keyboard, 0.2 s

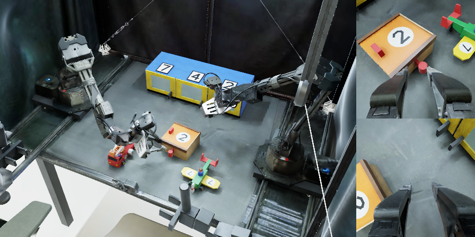R 126 976 1082, -37 81 47, 86 11 49, 28. L -57 999 933, 81 52 25, 26 6 -96, 27. Camera 1076, 0 68 73, 100 0 0

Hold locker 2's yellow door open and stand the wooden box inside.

R> f2 w11 k2 e8 l1 x1 L> a2 f6 s10 q5 l5 x1
